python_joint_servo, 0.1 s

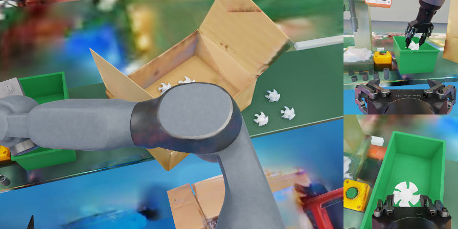R joints 33 90 -81 67 147 -21 55, 636 118 85, 47 7 -88, 21 -98 3, 55. L joints 99 -81 -35 -127 -10 15 8, 411 203 74, 94 -16 -31, -16 -99 3, 103. Camera 157 -76 850, 49 -18 -85, -25 -97 6
right.servo_j([0.574, 1.568, -1.416, 1.161, 2.568, -0.374, 0.953])
right.gripper.move(0.055)
left.servo_j([1.730, -1.416, -0.604, -2.220, -0.168, 0.266, 0.134])
left.gripper.move(0.103)

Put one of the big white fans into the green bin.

right.servo_j([0.456, 1.599, -1.372, 1.062, 2.508, -0.393, 0.941])
right.gripper.move(0.014)
